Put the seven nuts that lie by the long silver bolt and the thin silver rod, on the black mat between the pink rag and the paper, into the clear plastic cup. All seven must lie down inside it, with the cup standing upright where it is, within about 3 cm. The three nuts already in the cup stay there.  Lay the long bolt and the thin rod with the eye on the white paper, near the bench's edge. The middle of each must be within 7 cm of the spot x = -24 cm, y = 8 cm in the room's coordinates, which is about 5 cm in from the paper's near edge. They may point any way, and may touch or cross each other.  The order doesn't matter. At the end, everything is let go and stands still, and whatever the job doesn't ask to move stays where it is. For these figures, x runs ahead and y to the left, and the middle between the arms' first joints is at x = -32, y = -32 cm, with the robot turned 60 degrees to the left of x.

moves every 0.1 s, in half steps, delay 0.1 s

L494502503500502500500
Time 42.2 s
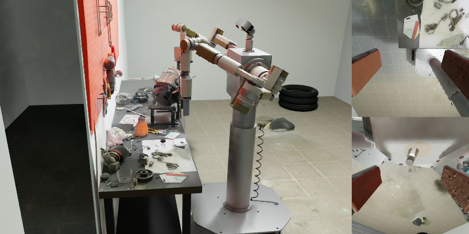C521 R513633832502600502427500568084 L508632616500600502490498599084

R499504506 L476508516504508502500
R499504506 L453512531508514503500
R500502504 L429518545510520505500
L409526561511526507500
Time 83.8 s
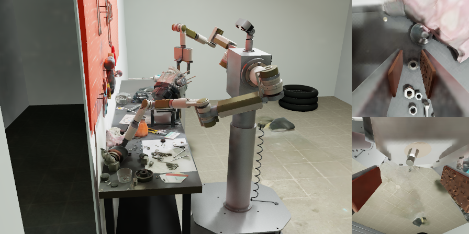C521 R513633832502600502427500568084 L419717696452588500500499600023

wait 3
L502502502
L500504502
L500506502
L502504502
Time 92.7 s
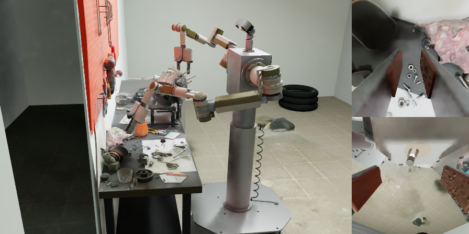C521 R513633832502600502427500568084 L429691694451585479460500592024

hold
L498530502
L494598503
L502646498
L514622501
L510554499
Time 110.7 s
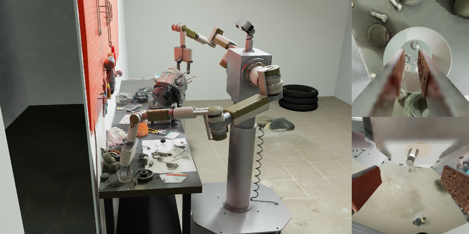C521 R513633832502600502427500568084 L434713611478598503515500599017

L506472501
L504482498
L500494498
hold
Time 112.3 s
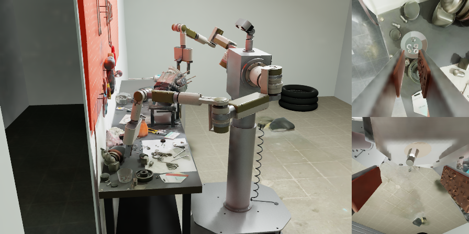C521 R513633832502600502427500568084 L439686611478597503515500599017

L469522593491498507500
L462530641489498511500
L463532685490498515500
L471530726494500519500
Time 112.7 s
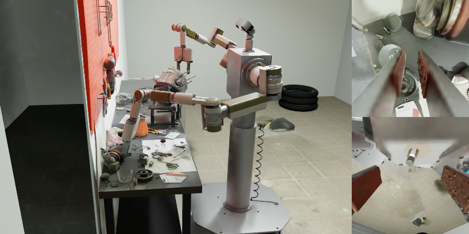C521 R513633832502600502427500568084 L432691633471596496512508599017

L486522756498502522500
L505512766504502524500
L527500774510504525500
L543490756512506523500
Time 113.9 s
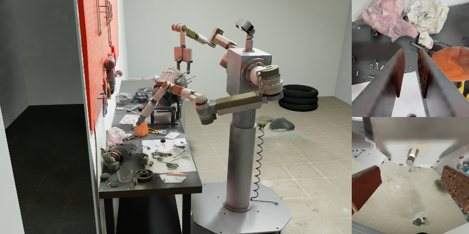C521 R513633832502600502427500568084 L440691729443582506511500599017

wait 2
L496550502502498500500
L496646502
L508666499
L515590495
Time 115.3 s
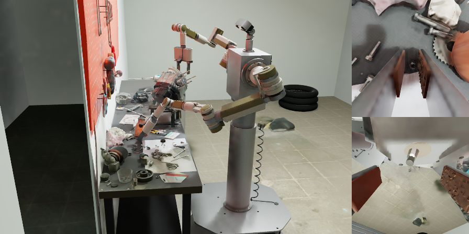C521 R513633832502600502427500568084 L440716728443582506510499600017

L502504502
L502504502
hold
L500502502
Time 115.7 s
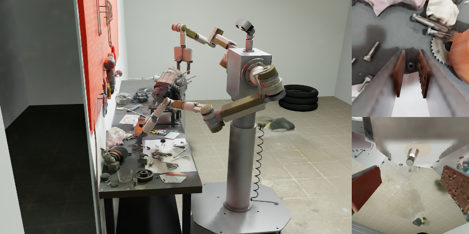C521 R513633832502600502427500568084 L441716729443582506510500600017

L500504502
L502506500
L500504500
L500504500
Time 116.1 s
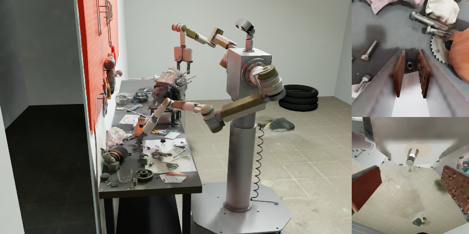C521 R513633832502600502427500568084 L441717729443582506510500600017

L500506500
L500506500
hold
hold
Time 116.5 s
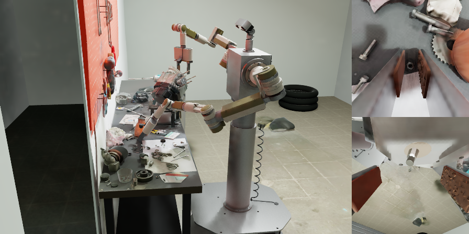C521 R513633832502600502427500568084 L440718729443582506510499600017

hold
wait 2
L500502500498502500489
L500502500498502500489
hold
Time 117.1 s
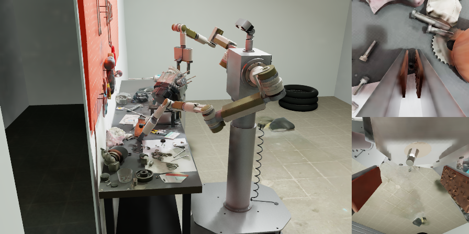C521 R513633832502600502427500568084 L440718729443582506510500599008

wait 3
L496450502502498500500
L496358500
L498342496498502502500
L498416502
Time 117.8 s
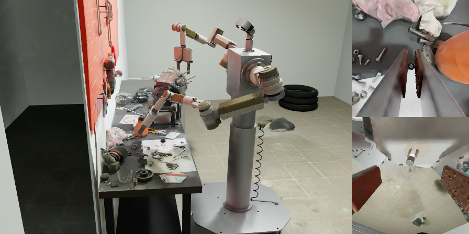C521 R513633832502600502427500568084 L441696730443582506511500599008

L498482502
hold
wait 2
L491504471500494498500
L470510395501476490500
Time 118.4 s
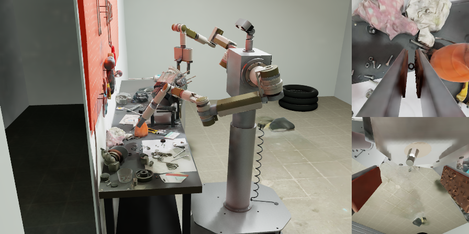C521 R513633832502600502427500568084 L441695728443582506510500600008

L450512302502454482500
L447504231502438478500
L465490193505428474500
L490472183509422473500
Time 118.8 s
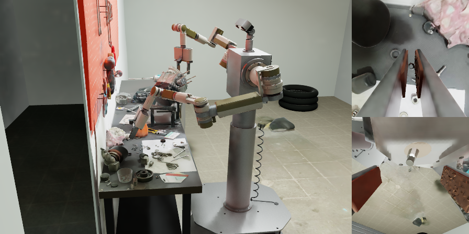C521 R513633832502600502427500568084 L433698684458590488473500596008

L515458210514424477500
L533452256514434481500
L537458317512450485500
L525470396509470493500
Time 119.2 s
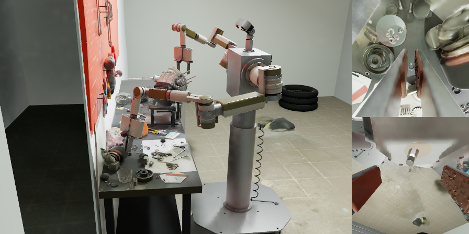C521 R513633832502600502427500568084 L439688623485597481425501567008

L510488459502488498500
L501498492
hold
hold
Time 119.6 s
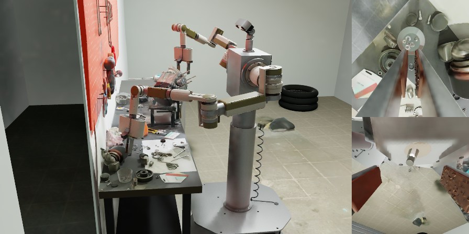C521 R513633832502600502427500568084 L440686619486597482422500563008

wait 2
L492532495
L480606482
L483658470
L497632474
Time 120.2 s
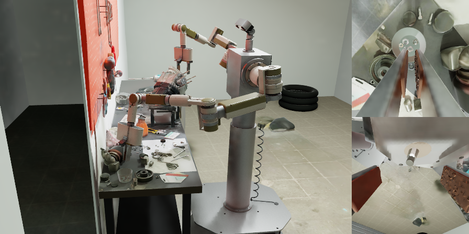C521 R513633832502600502427500568084 L436700616485597482422500563008

L503562490
L502512498
hold
hold
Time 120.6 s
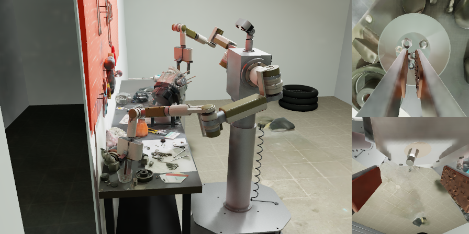C521 R513633832502600502427500568084 L437714614487597482422501563008

hold
L500498500500500500509
L500498500500500500509
L502488502
L504476504
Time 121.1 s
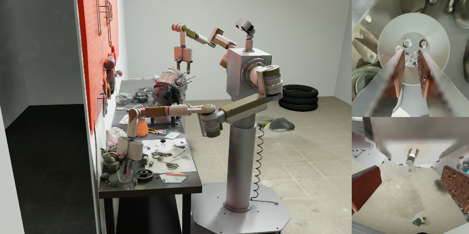C521 R513633832502600502427500568084 L437713615486597482422501563017

L504472504
L502482502
L500494500
hold
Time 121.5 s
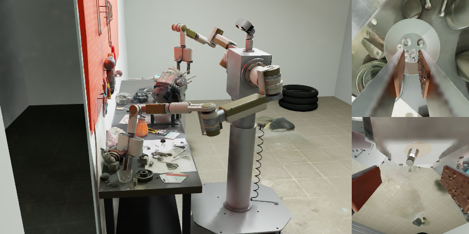C521 R513633832502600502427500568084 L437709615486597482422501563017

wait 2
L501468506
L510412517
L512404517
L503452506
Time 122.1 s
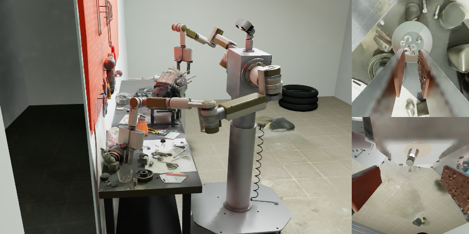C521 R513633832502600502427500568084 L438697617486597482422501563017

L500488500
hold
hold
hold
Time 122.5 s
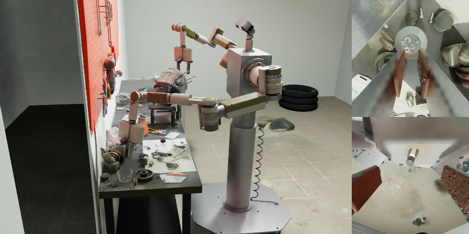C521 R513633832502600502427500568084 L439693617485597482422500563017

L492500519500504502500
L474502574495516506500
L460502641489532511500
L456498701486544515500
L464492738486548517500
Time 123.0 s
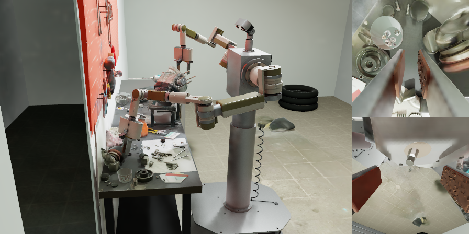C521 R513633832502600502427500568084 L431693643475594479437500578017

L484486760488550519500
L504480742490546519500
L516480701492538515500
L515486628497524510500
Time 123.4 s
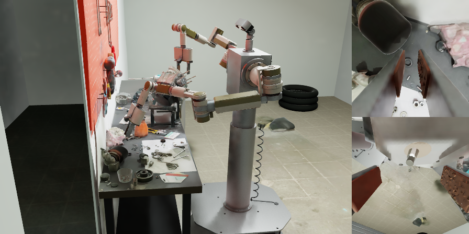C521 R513633832502600502427500568084 L430689693456588484466500594017

L509494549500508502500
L501500508
L500500500
hold
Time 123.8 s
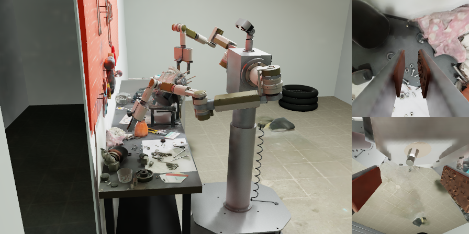C521 R513633832502600502427500568084 L430689698454588485469500595017

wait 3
L496532502
L492606501
L500660498
L514636501
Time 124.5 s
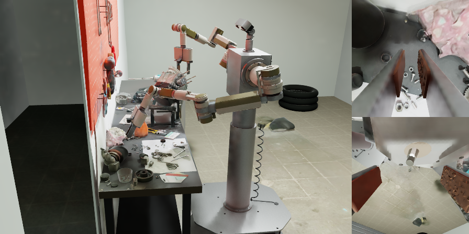C521 R513633832502600502427500568084 L429708698454587485469499595017

L512564499
L504512498
hold
hold
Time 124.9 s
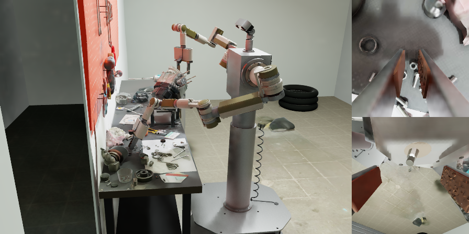C521 R513633832502600502427500568084 L431717698455588485469500595017

hold
L500502502
L500504502
L500504500
L502506502
L502506502
L502504502
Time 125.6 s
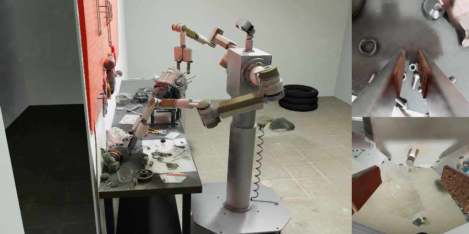C521 R513633832502600502427500568084 L431717698454588485469500595017

L500504500
L500506500
L500504502
L502504502
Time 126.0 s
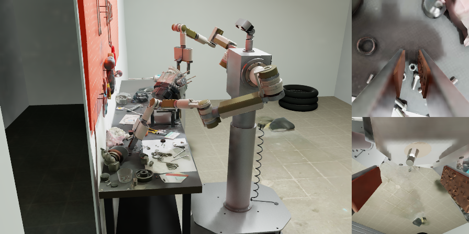C521 R513633832502600502427500568084 L431718698454588485468500595017

L502506502
hold
hold
hold
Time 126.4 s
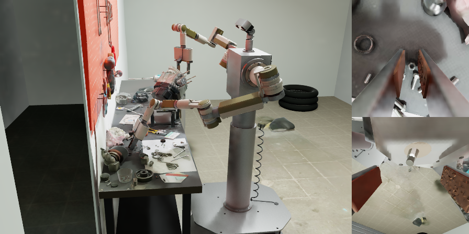C521 R513633832502600502427500568084 L431718699454588485469500595017

hold
hold
L500500500500500502490
L500502500500500500490
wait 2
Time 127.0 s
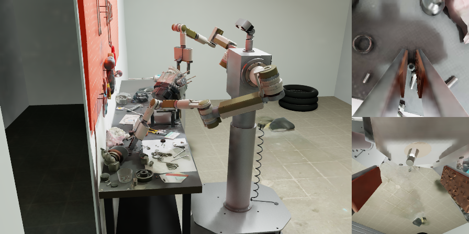C521 R513633832502600502427500568084 L431718699454588485469500595010

hold
hold
L494462499
L490374503
L496312502
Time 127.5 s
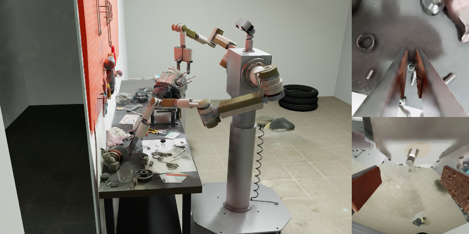C521 R513633832502600502427500568084 L431708700456588485469500595010

L502342500
L498428500
L496488496
hold
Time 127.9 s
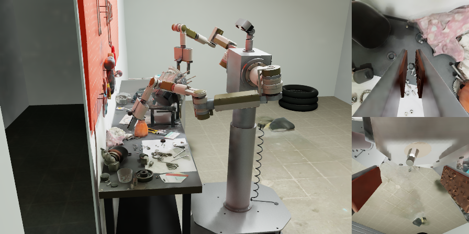C521 R513633832502600502427500568084 L431687699454587485469500595010

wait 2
L500500498
L497504486498504498500
L495506469496508496500
L493508451495510491500
L490510437493514489500
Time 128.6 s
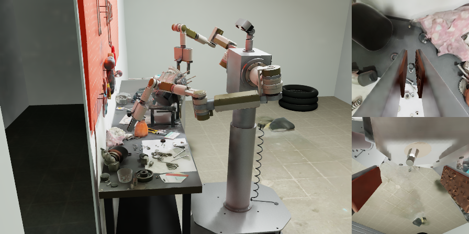C521 R513633832502600502427500568084 L431689693457589485475504597010

L489510425493516487500
L492512415493518485500
L493510407495520485500
L496510399495522485500
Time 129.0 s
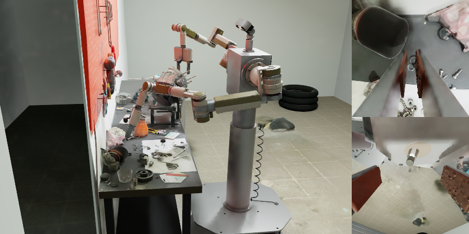C521 R513633832502600502427500568084 L429692678464592486488510599010

L499508393495524485500
L501506394497526486500
L505504390501526486500
L509500392501528488500
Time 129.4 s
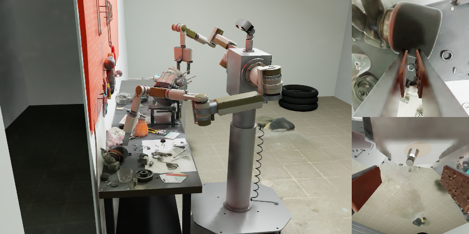C521 R513633832502600502427500568084 L430694654473596492513512598010

L513498393501528488500
L515496395505528490500
L518494403505528492500
L519492407505526494500
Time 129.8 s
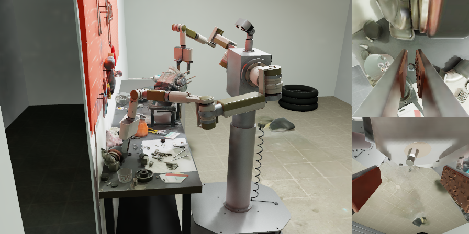C521 R513633832502600502427500568084 L433693633480598500537507593010

L519490413506524497500
L520490424506522499500
L521490432506520499500
L520490442506518499500
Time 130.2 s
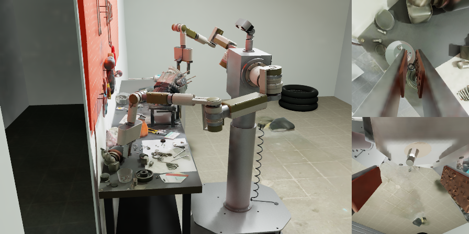C521 R513633832502600502427500568084 L438691617483598508554502584010

L517490451506516501500
L514492461504512502500
L509494471504508502500
L506496484
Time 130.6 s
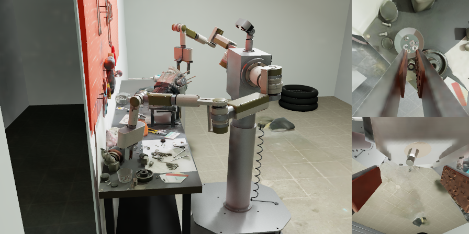C521 R513633832502600502427500568084 L440690610483598513562500579010

L503498492
hold
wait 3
L489528505
L474596516
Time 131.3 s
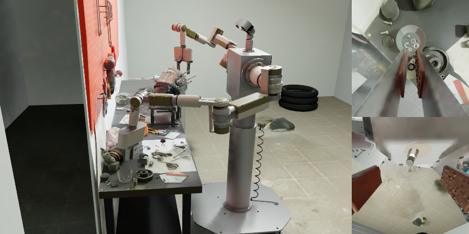C521 R513633832502600502427500568084 L440690608482597514562500578010

L472646523
L486622519
L501556508
L501510506
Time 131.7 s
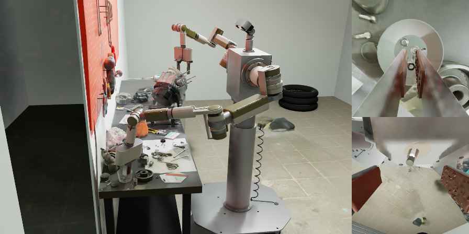C521 R513633832502600502427500568084 L436714613483597515563499578010

hold
hold
hold
L500498500500502500509
